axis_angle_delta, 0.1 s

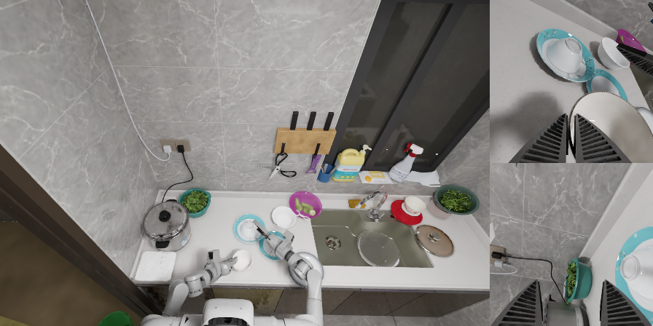R 568 -117 209, 76 63 -18, 1 -29 -96, 82. L 415 6 122, 59 -49 -64, -15 -85 51, 8. Camera -116 -33 1420, 70 -1 -71, 1 -100 2

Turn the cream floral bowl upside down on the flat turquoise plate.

right position: -1.5 -0.6 1.2; rotation: 0.97 0.14 -0.18 13.7; gripper: 8.3
left position: 3.3 -0.9 1.6; rotation: -0.88 0.34 0.32 14.6; gripper: 0.0
